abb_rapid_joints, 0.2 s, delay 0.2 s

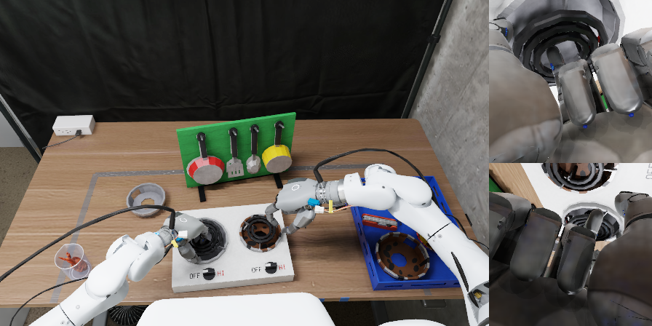R joints -38 -63 -21 -110 -16 41 40, 419 -111 177, -5 15 -99, -71 -70 -7, 17, tips -60 -150 230, -56 -174 230, -30 -144 134, -9 -147 130, 10 -154 122. L joints 60 56 26 -134 50 12 -38, 417 111 69, -1 -1 -100, 98 -18 -1, 41, tips -64 143 225, -63 194 226, -30 153 127, -9 155 123, 10 161 115. Camera -88 3 1013, 66 -3 -75, -4 -100 0
T_ROB_R: MoveAbsJ [-37.8,-62.6,-21.0,-110.0,-16.2,40.6,39.9], vmax, fine, tool0;
T_ROB_R: g_MoveTo 17.4;
T_ROB_R: Set_thumb [-59.6,-149.7,230.2];
T_ROB_R: Set_index [-55.9,-173.5,230.3];
T_ROB_R: Set_middle [-29.9,-144.4,133.8];
T_ROB_R: Set_ring [-9.0,-146.6,130.4];
T_ROB_R: Set_little [10.0,-153.6,122.4];
T_ROB_L: MoveAbsJ [60.5,56.4,25.5,-133.7,50.1,12.0,-38.5], vmax, fine, tool0;
T_ROB_L: g_MoveTo 40.7;
T_ROB_L: Set_thumb [-64.3,143.0,225.2];
T_ROB_L: Set_index [-62.7,193.6,225.8];
T_ROB_L: Set_middle [-30.0,153.3,127.4];
T_ROB_L: Set_ring [-9.1,155.0,123.5];
T_ROB_L: Set_little [10.2,160.8,115.3];

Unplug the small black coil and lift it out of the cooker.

T_ROB_R: g_MoveTo 19.8;
T_ROB_R: Set_thumb [-59.3,-150.3,230.0];
T_ROB_R: Set_index [-55.6,-172.8,230.0];
T_ROB_R: Set_middle [-29.8,-144.3,134.0];
T_ROB_L: MoveAbsJ [67.2,62.6,16.1,-140.6,44.5,13.7,-38.7], vmax, fine, tool0;
T_ROB_L: g_MoveTo 43.2;
T_ROB_L: Set_thumb [-64.2,143.2,225.1];
T_ROB_L: Set_ring [-9.0,155.0,123.6];
